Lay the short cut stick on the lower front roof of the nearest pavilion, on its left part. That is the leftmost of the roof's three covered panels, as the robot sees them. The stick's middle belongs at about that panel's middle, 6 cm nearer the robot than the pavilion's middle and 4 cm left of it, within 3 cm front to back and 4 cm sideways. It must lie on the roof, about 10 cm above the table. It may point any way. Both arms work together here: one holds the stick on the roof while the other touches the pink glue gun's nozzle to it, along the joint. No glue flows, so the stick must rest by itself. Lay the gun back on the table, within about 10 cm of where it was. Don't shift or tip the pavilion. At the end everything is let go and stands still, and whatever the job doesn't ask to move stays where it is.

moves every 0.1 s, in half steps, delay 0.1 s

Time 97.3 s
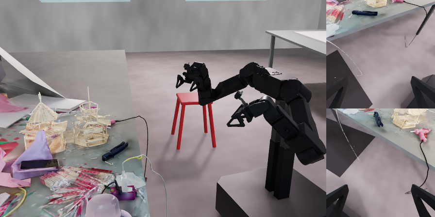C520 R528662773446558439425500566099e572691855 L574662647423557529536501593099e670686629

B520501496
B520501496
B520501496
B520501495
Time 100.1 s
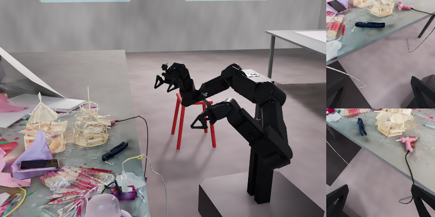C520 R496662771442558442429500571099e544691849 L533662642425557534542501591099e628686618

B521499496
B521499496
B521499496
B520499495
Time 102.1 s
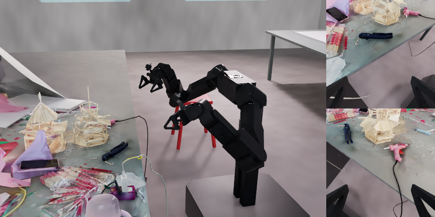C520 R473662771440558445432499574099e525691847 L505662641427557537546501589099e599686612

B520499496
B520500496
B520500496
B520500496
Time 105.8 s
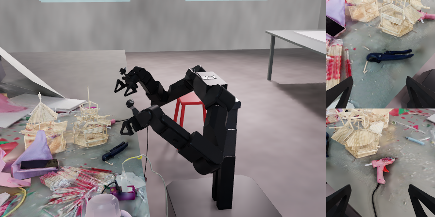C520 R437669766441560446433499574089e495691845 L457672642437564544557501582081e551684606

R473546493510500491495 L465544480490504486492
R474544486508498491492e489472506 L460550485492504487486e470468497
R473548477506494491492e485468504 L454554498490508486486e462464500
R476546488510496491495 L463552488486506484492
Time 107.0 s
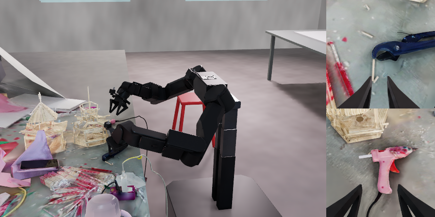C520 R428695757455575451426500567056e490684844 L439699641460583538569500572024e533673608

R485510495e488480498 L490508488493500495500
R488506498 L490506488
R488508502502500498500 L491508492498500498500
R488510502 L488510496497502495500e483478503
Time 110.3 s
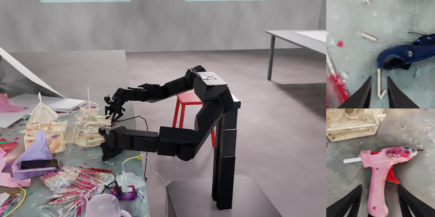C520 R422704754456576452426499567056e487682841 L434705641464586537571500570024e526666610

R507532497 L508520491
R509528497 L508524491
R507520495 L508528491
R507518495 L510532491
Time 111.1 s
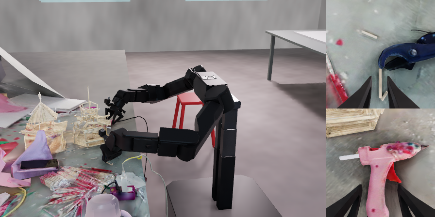C520 R422707754457576452426500567056e487683841 L434707640463585536571501570024e526667610

R503502496 L509534495
L509534497
L509534497
L509536497
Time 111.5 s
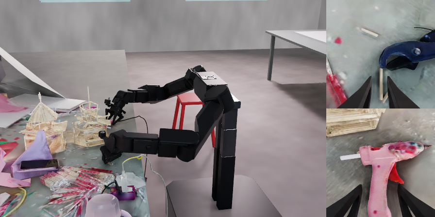C520 R423708754457576452425500567056e487683841 L434709640463585536571501571024e526667610

L511536498497500493500
R500500500 L500500500500500500500
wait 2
L502508498
L506508499
L509506497
L511504496
L515504494
L515504494
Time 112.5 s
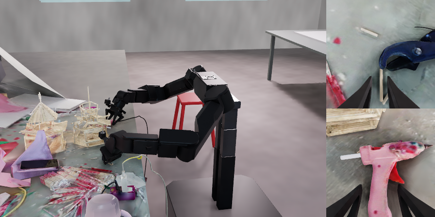C520 R423708754457577452425500566056e487683841 L434709640463585537571501570024e526667610

L513506494
L512506490
L512506490
L512506490
L512506490
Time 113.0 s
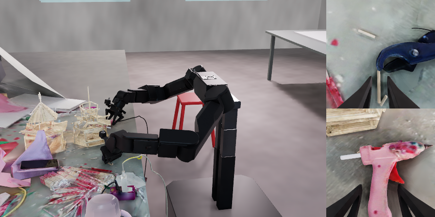C520 R423708754457577452425500566056e487683841 L434709641463585537572501570024e527667610

L510506489
L505504493
L503504496
L503504496
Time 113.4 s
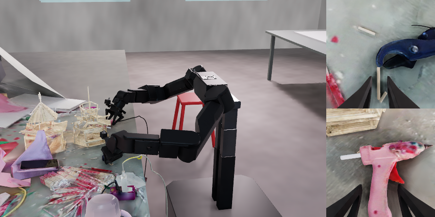C520 R423708754457577452425500566056e487683841 L435709640463585537571501570024e528668610

L503504496
L503504496
L502504498
L502504498
hold
R500500500500500500460 L500502498500500500477
R500500500500500500460 L500502498500500500477
R500500500500500500460 L498502500498500500490
R500500500500500500471
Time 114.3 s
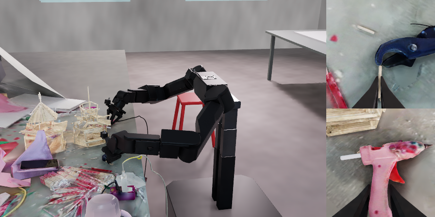C520 R423708754457577452425500566030e487683841 L435709640463585537572501570003e528668609

R500500500500500500471
R500500500500500500471
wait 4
R513472506 L508466501
R526446512 L516432503
R537420512 L520400503
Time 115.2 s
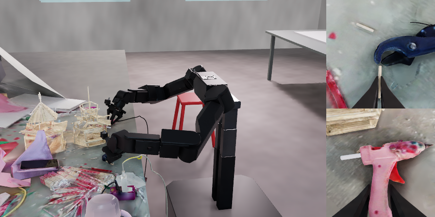C520 R425707755460579453426502567030e487683842 L438708639466587536570498571003e529666609

R535402512497498508490 L513380508501502508498
R518416503496496512490 L502410514500504510498
R507444495496496512490 L494450511500504510498
R502474498499498506490 L495476507501504506498
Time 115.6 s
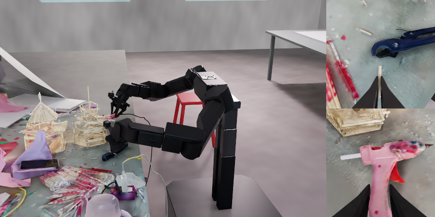C520 R429698757459578453426501567030e488680845 L441696639465587536570499571003e532662606

R504476499 L495480505501502506498
R502476498 L493480505
R503476496499498506490 L495480505
R502478500 L495480503
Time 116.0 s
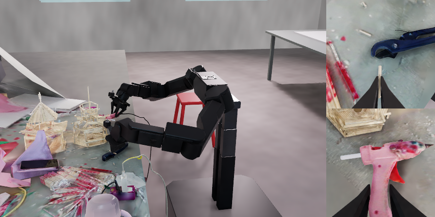C520 R429697757459578453426501567030e488680845 L441695640465586536571499571003e532662606

R502486500 L495482503
R500494502 L496488501
R498496500 L498496502
R498496500
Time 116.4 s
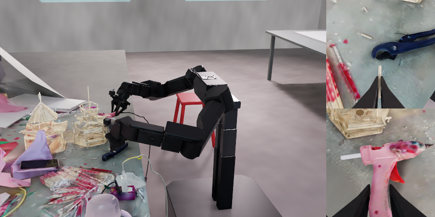C520 R429695757458577453425500566030e488679845 L440693640463586537571500570003e532662606

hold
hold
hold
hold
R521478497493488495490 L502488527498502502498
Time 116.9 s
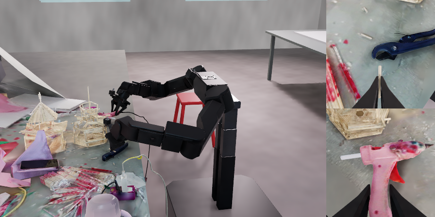C520 R429695757457577453425500566030e488679845 L440693640463585537571501570003e532662606

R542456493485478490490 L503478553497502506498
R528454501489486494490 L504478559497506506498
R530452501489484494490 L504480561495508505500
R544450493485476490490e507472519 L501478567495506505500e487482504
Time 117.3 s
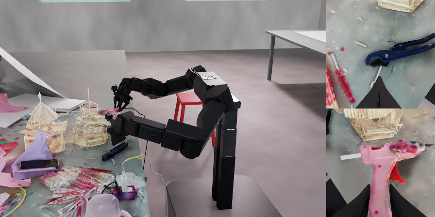C520 R436688755469575442418510557030e490677847 L441690647461585535570503571000e532661606

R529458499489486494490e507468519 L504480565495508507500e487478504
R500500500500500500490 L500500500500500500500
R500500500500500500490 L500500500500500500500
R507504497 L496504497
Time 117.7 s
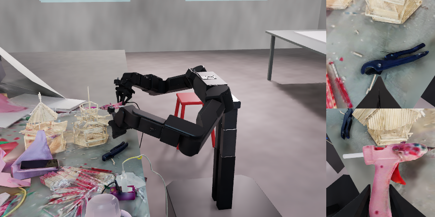C520 R440680755475572435415516550029e490673850 L440685654458583535571507570000e531658607

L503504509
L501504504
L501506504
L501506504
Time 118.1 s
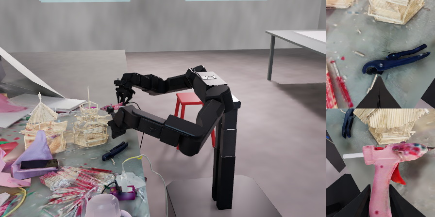C520 R440680755477572434414517549029e490673850 L440685654457583535571507570000e531658607

L501506504
L502530490499516496514
L502554478499530492509
L491546468502510490508
L488544474504508490507
L498546489501522492507
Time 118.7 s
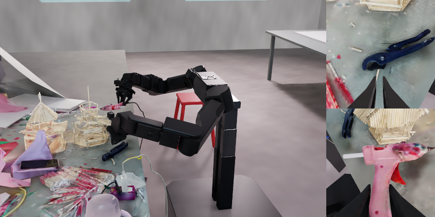C520 R440680755477572434414517549029e490673850 L441690649465585539581507558011e530658607

L491552482502516490505e469496517
L492534489503508492500e478492511
L492522487501506494509
L493516493503510496509
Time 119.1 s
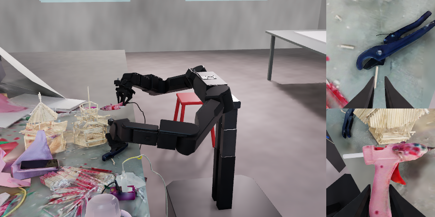C520 R440680755477572434414517549029e490673850 L442697647474587542588503548017e526658609

L491522494503508494505
L490520496503506496500
L491518494501504496500
L493518495501506496500
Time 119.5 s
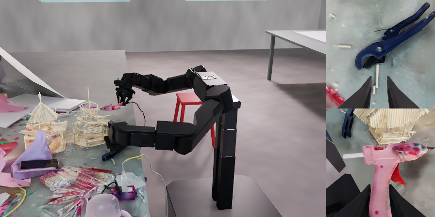C520 R440680755477572434414517549029e490673850 L441700645478587545591501542023e523658611

L494518497501506496500
L492516497500504498500
L494510499
L494506501e491494505
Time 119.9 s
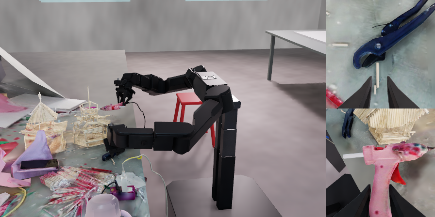C520 R440680755477572434414517549029e490673850 L441703644481587546593500538023e521658612

L493504505
L496506499
L496506499
L498506500
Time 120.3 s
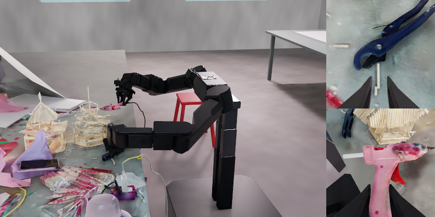C520 R440680755477572434414517549029e490673850 L441703644481587546593500538023e521657612

L498506502
L497504504
L500504502
hold
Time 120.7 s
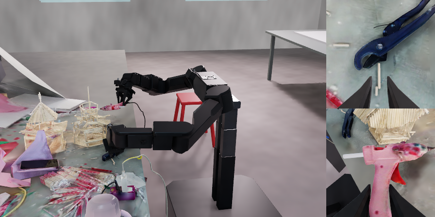C520 R440680755477572434414517549029e490673850 L441703644481587546593500538023e520658612

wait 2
L500508498
L500514498
L500512500502498498500
L500514502504498499496
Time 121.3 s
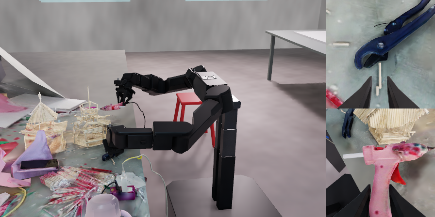C520 R440680755477572434414517549029e490673850 L440704643481587545592501538023e520658612

L501518504
L502524502
L504522503
L501518504
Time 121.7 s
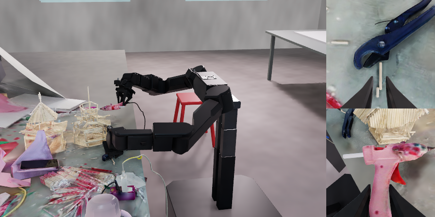C520 R440680755477572434414517549029e490673850 L440706643481587545592500539020e520659613

L502518502
L501518504
L501516504
L503514505
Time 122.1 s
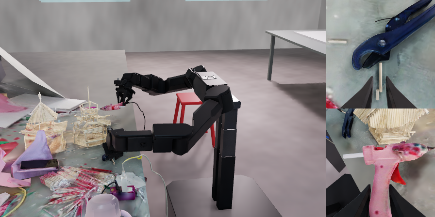C520 R440680755477572434414517549029e490673850 L440707643481587545592500539020e520660613

L504514503
L504516503
L501516504
L501514504
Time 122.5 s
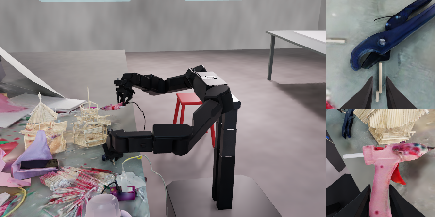C520 R440680755477572434414517549029e490673850 L440709643480587545592500539020e520661613

L501514504
L504514503
L504516503
L504516503
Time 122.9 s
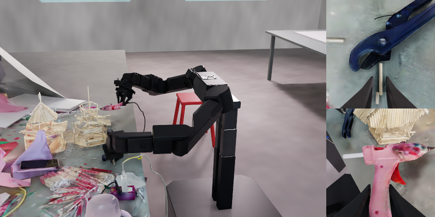C520 R440680755477572434414517549029e490673850 L440709643480587546592501539020e520661613

L500500500500500500500
hold
hold
L502500502
L502498502
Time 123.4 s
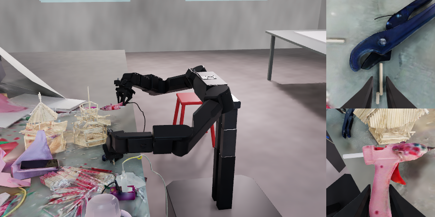C520 R440680755477572434414517549029e490673850 L440709643480587545592501539020e520662613

L502496502
L502496502
hold
L502498502502500500481
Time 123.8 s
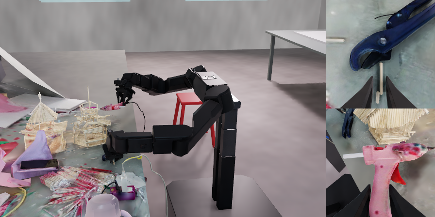C520 R440680755477572434414517549029e490673850 L440710643480587545592501539020e520662613

L502500502502500500481
L502498502502500500494
hold
hold
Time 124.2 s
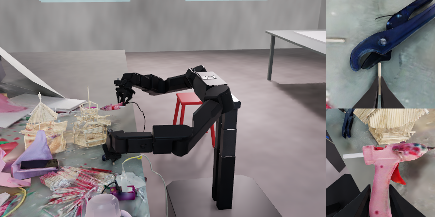C520 R440680755477572434414517549029e490673850 L440709644480587546592501539003e520662613

hold
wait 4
L502466500
L506430499
L506408487495500503498
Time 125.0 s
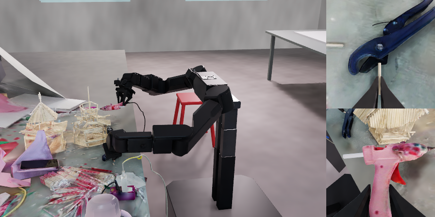C520 R440680755477572434414517549029e490673850 L441705646482586548593498538003e520659613

L505400479495498505498
L507446483
L504484490
L503506492
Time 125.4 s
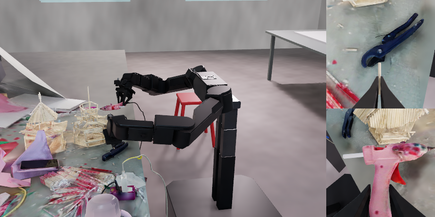C520 R440680755477572434414517549029e490673850 L441691645479586547592501538003e522651611

L504506490
L504506490
L504506490
L503504492
L503502492
L501502494
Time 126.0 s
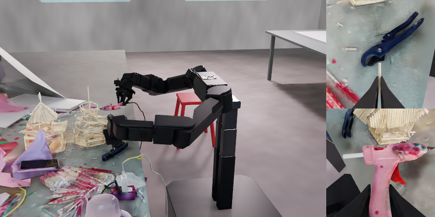C520 R440680755477572434414517549029e490673850 L442691644480586547592501539003e522651611

hold
hold
hold
R516484499495490495490 L500490526499496504498
R531470497487482490490 L501478555499490506498
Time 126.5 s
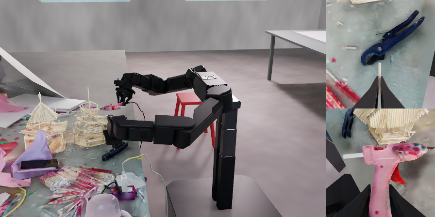C520 R441680755478571433414518547029e490673850 L441692644479587545591501541003e522651611

R526464500487484490490 L508468574500496510498
R522468502489484490490e502478511 L512472579500498510498
R522466500487482490490e502472511 L512474579501496508498
R511468508491488492490 L513476571499498508498e507492497
